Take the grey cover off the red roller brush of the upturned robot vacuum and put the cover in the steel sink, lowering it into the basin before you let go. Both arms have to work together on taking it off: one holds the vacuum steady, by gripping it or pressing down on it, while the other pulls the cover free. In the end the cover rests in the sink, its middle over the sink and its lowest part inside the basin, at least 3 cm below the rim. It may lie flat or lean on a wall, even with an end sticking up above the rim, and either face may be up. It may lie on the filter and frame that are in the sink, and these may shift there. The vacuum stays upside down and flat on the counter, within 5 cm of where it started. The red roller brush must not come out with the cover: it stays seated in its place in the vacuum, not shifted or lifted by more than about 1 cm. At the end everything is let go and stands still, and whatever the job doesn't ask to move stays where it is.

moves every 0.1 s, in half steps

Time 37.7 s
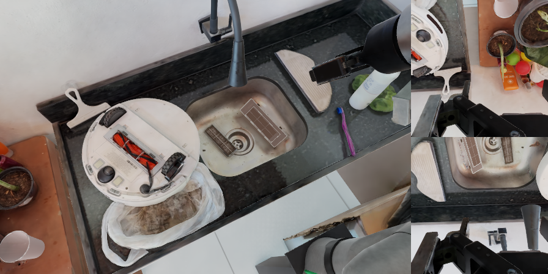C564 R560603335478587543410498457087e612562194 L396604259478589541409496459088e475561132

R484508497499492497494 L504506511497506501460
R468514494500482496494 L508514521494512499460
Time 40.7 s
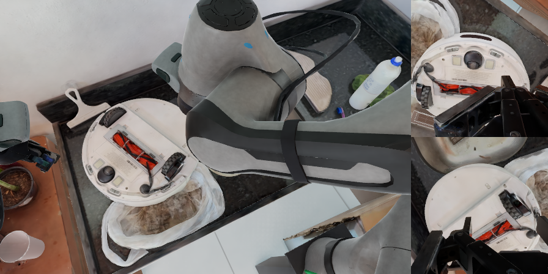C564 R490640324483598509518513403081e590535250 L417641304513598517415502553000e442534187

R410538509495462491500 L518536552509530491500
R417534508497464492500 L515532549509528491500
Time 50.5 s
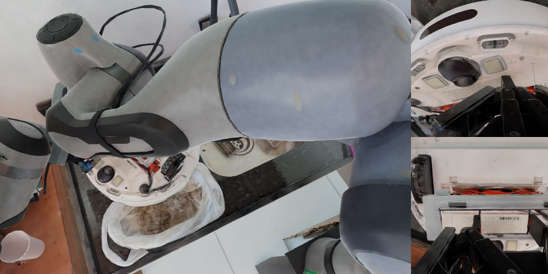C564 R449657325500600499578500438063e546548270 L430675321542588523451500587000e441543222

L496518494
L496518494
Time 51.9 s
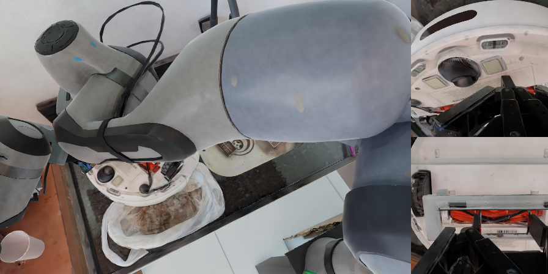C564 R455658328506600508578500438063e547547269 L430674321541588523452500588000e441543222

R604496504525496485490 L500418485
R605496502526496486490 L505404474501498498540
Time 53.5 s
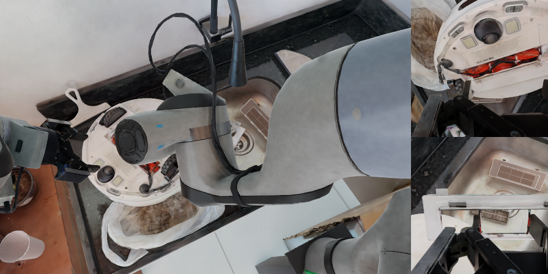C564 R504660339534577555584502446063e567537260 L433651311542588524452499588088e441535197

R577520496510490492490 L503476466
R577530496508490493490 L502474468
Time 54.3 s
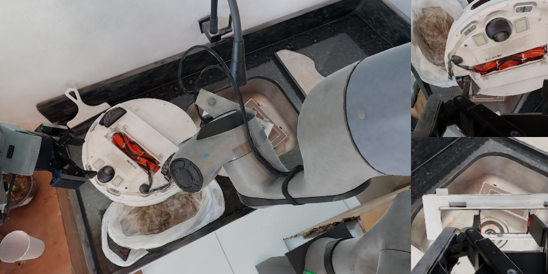C564 R524669344533566568590499457063e570537261 L434647306542588523451500587088e441535191

R551568495490484498490 L497506505
R543582493485484500490 L497506507
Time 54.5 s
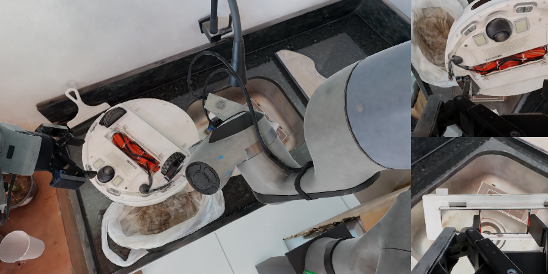C564 R528673345531566568592498460063e569537263 L434647306542588523451500587088e441535191

R531592495480482500490 L497506507
R528606496478480501490 L497506507
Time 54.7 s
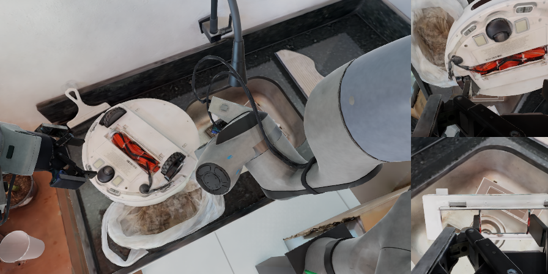C564 R530678345527568568594497466063e568538265 L434647306542588523451500587088e441535191

R525592494478486499490 L498506508
R524598496478486499490 L498506508
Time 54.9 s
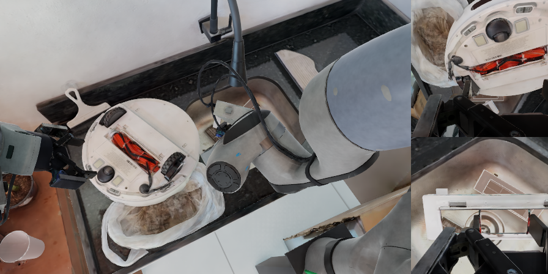C564 R532684346525570567595495469063e565539268 L434647306542588523451500587088e441535191

R516600499476486500490 L498506508
R513610501475484502490 L498506508
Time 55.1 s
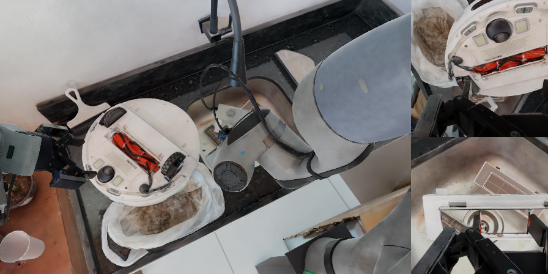C564 R533690346522573565596494474063e562541271 L434647306542588523451501587088e441535191

R512594503478488501490 L498504508
R509598504475490502490 L498502508
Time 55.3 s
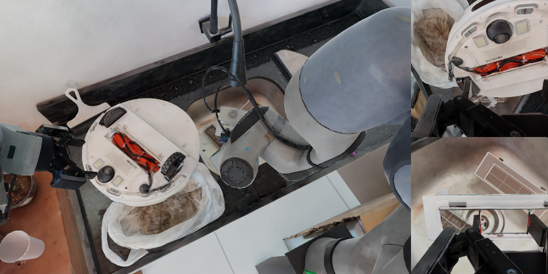C564 R534696347520576562597493477063e559543275 L434648306542588522451501587088e441535191

R505604503472490503490 L498500508
R505612504470490504490 L499498506
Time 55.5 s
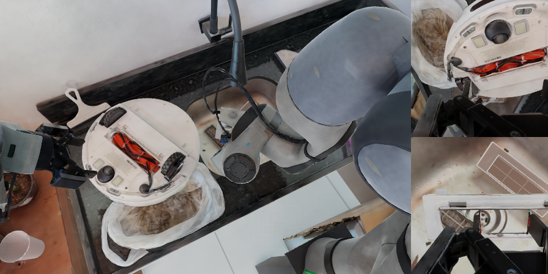C564 R534701347517579559598493480063e555547280 L433648307542588522451501587088e441535192

R507594503475494502490 L501498503
R505600503472496503490
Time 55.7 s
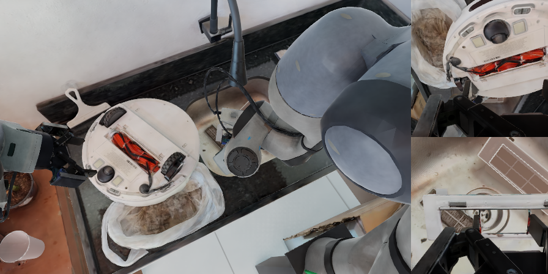C564 R535708349516582555598493482063e552550285 L433648307542588523451501587088e441535192

R500598500472496504490
R495594497472496504490
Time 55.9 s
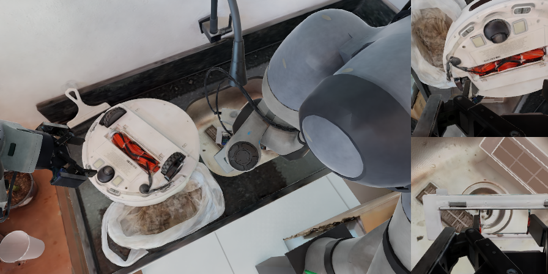C564 R535713349515585550598493484063e549554289 L433648307542588523451501587088e441535192

R495588496472496503490
R496570494479496503490
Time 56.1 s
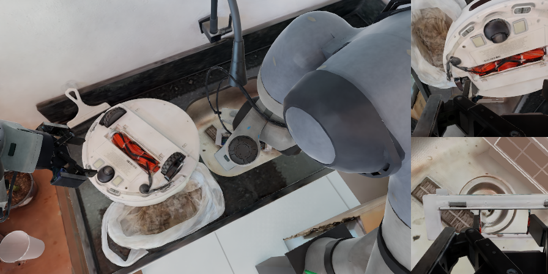C564 R535719350514588546598493484063e548558293 L434648307542588522451501587088e441535192

R495560491479496502490
R496550489481496502490
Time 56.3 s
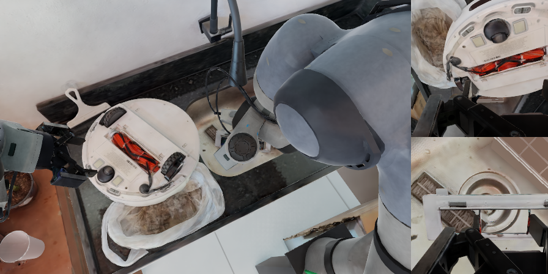C564 R535722351513589544599493484063e546561296 L434648307542588522451501587088e441535192

R494544489483498503490
R496538489484498501490
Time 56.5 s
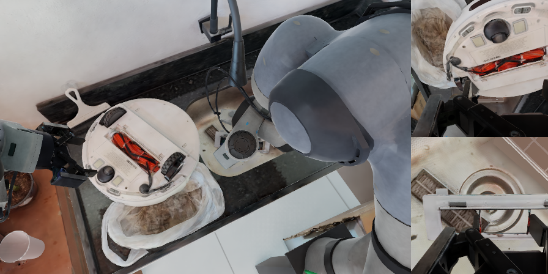C564 R534724351513590542599493484063e546563297 L434648307542588522451501587088e441535192

R497536488484496501490
R500534487484496501490
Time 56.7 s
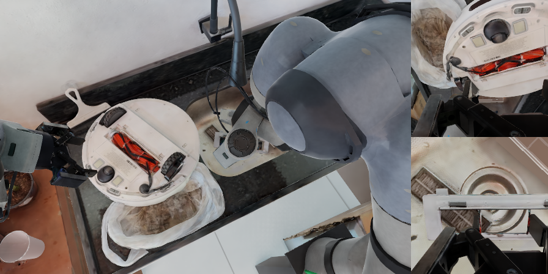C564 R534726351512591540599494484063e545565299 L433648307542588523451501587088e441535192

R500534487484496501490
R501534487484496501490
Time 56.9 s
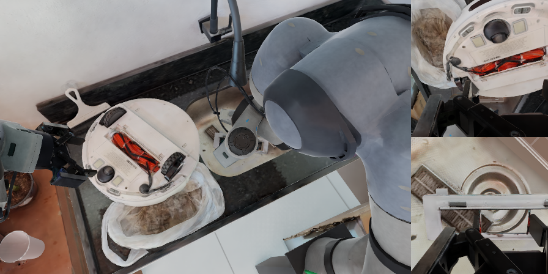C564 R533727351512592538599494485063e545566300 L433648307542588523451501587088e441535192

R501528487487496500490
R502522486487496499490
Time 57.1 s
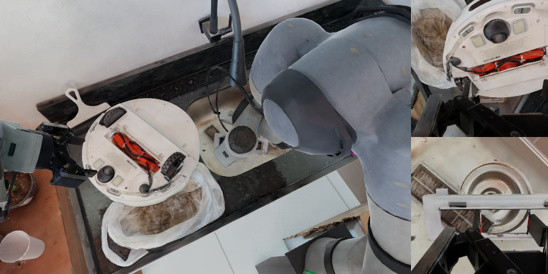C564 R533729352511592537599494485063e545567301 L433648307542588523451501587088e441535192

R500518485489496499490
R501514483489498499490
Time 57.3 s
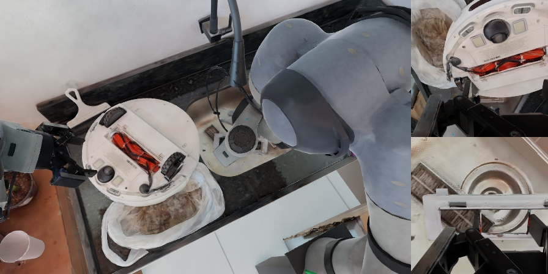C564 R533729352511592537599494485063e545568301 L433648307542588523451501587088e441535192

R503512484492498498490
R503512484492498498490
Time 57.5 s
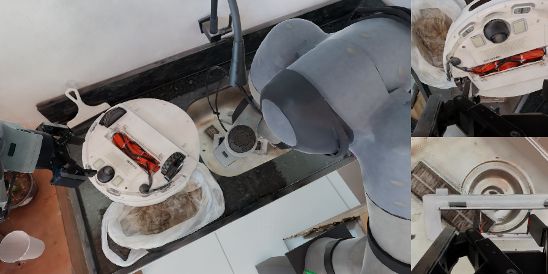C564 R533730351511593536599494485063e545568301 L433648307542588523451501587088e441535192

R504510486492498498490
R506508492494498499490
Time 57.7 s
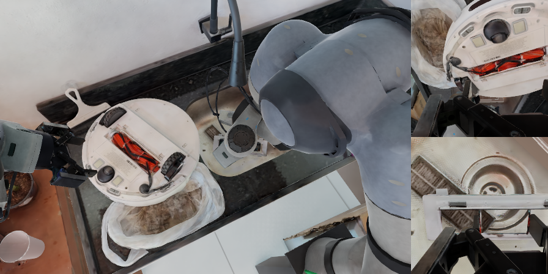C564 R533730350511593534599493486063e544569302 L433648307542588523451501587088e441535192

R505504498
hold
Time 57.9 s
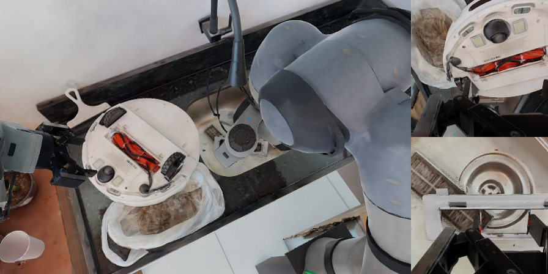C564 R534731349511594533599493486063e544569302 L433648307542588523451501587088e441535192

hold
hold
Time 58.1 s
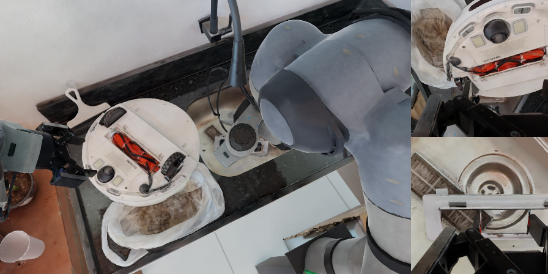C564 R534731350511594533599493486063e545569302 L433648307542588522451501587088e441535192

hold
R498498499500500500525
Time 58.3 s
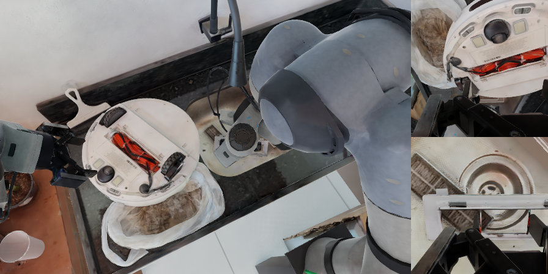C564 R534731350511594533599493486063e545569302 L433648307542588522451501587088e441535192

R501498498500500500525
R501498498500500500525
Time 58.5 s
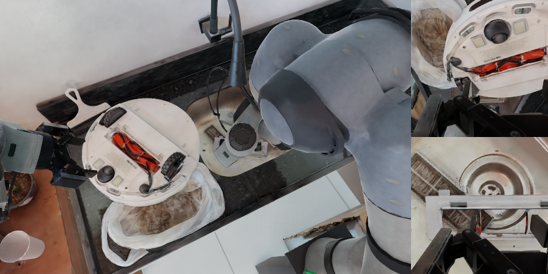C564 R534731350511594533599493486075e545569302 L434648307542588522451501587088e441535192

R500498500500500500519
R502478496507500499505
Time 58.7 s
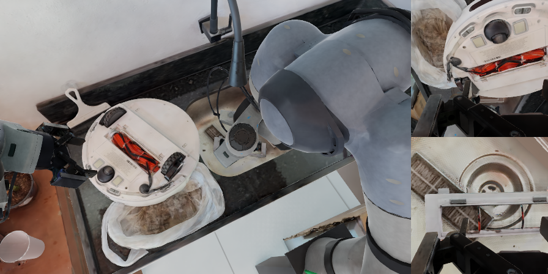C564 R534731350511594533599493486087e545569302 L433648307542588522451501587088e441535192

R504460495512500497500
R507422490525502494500
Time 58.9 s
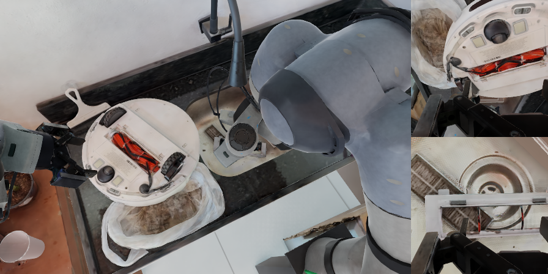C564 R534730350512593534599493486087e545568301 L433648307542588522451501587088e441535192

R510384483536502493500
R506346472544506492500
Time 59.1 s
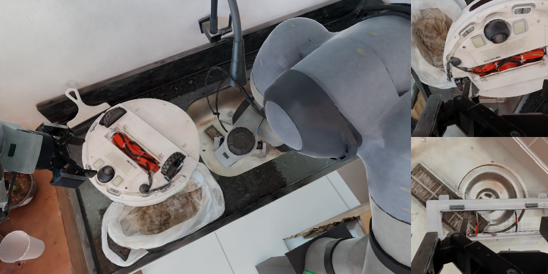C564 R534725351514590541599491486087e546563297 L433648307542588523451501587088e441535192

R503322464547510493500
R505356465537510497500
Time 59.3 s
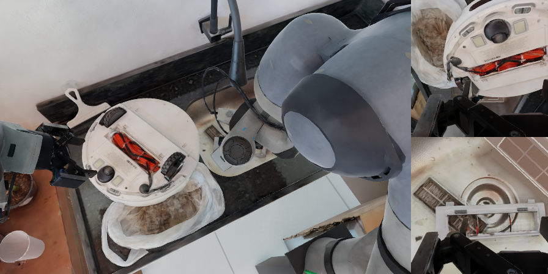C564 R533714350516585550598491483087e548556290 L434648307542588523451501587088e441535192

R504356462534514498500
R507356466532518497500
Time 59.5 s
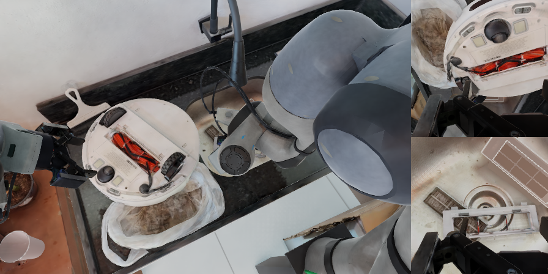C564 R532705348519581555597492479087e552549282 L434648307542588523451500587088e441535192

R504362471530518496500
R498366471528516496500
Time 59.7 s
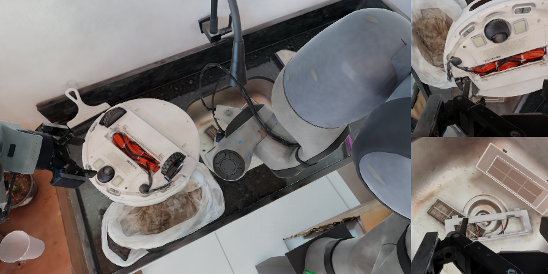C564 R532696347523577559596493473087e557545276 L434648307542588523451500587088e441535192

R501402474521510498500
R507436481514506498500
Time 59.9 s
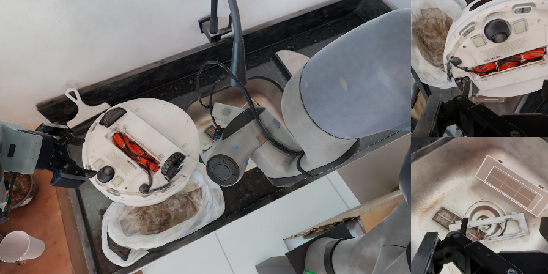C564 R531690346524574562595494470087e561541272 L434648307542588523451500587088e441535192

R513466486509502500500
R513480491505502498500
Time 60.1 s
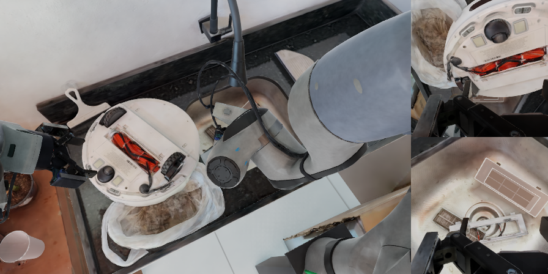C564 R531689345524574563595494470087e562541270 L434648307542588523451500587088e441535192

R510484493505500498500
R507482494505500498500
